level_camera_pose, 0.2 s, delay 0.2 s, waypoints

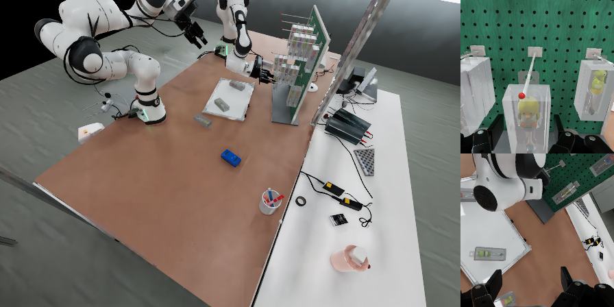R -121 446 1059, 68 72 -15, 47 -58 -67, 76. L 337 675 1153, 96 24 -14, -15 -1 -99, 64. Camera 876, 4 80 60, 100 -6 0
R470611515568572485547442433076 L584669538596524486485499401064

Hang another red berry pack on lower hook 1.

R470611515568572485547442434076 L585668539596523486486499401072
